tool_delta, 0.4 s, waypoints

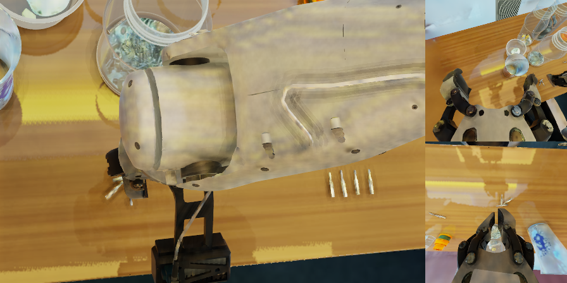R 113 800 154, 0 100 0, -99 0 -15, 6. L -153 629 213, 20 57 80, 97 -2 -22, 120. Camera 847, 22 95 22, 97 -22 0

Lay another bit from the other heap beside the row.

R500512500499500500499
